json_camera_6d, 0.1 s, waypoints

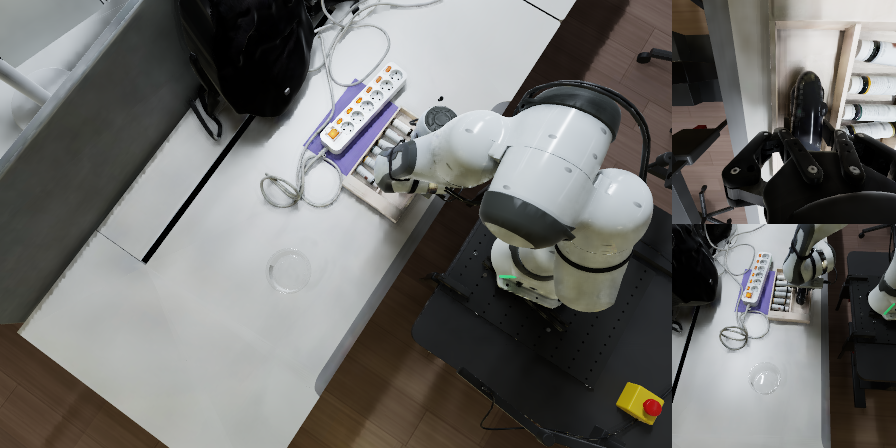R 219 -157 1243, 1 16 99, -81 -58 10, 48. Camera 1231, 0 -16 -99
{"arm": {"position": [0.219, -0.157, 1.243], "rotation": [-0.589, 0.799, -0.124, -0.808, -0.580, 0.105], "gripper": 0.048}}

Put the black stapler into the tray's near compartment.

{"arm": {"position": [0.219, -0.160, 1.218], "rotation": [-0.591, 0.796, -0.130, -0.807, -0.583, 0.097], "gripper": 0.047}}
